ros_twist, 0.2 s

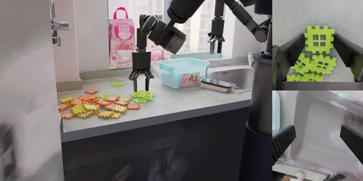R 466 -414 138, -1 4 -100, -4 -100 -4, 75. L 573 114 10, 0 1 -100, -41 -91 -1, 53. Camera -306 1113 409, 65 -71 -29, -74 -67 0

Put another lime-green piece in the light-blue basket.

right_twist: {linear: {x: 0.000, y: 0.000, z: 0.000}, angular: {x: 0.00, y: 0.00, z: 0.00}}
right_gripper: {position: 0.075}
left_twist: {linear: {x: -0.011, y: -0.001, z: 0.060}, angular: {x: -0.01, y: 0.00, z: -0.03}}
left_gripper: {position: 0.038}
